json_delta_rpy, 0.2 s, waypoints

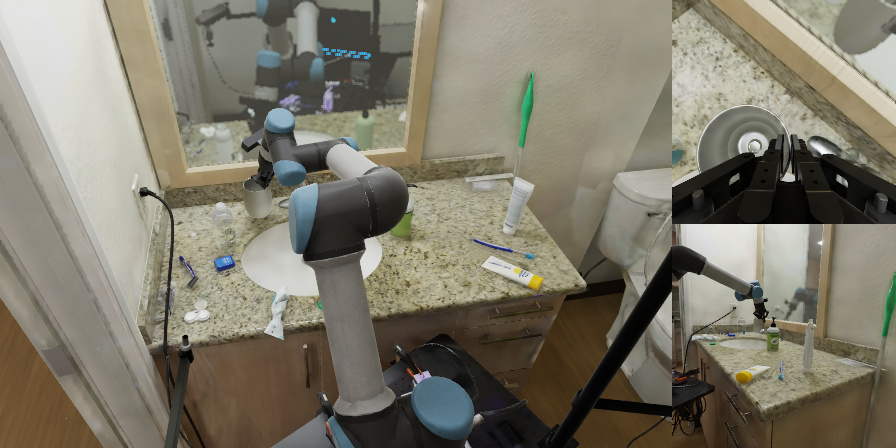R 832 -197 135, 42 -4 -91, 14 -99 10, 7. Camera -204 453 995, 56 -51 -65, -67 -74 0

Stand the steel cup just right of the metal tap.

{"arm": {"position": {"x": 0.0, "y": -0.1, "z": 11.9}, "rotation": {"roll": -0.3, "pitch": -0.1, "yaw": -0.1}, "grip": 0.00}}
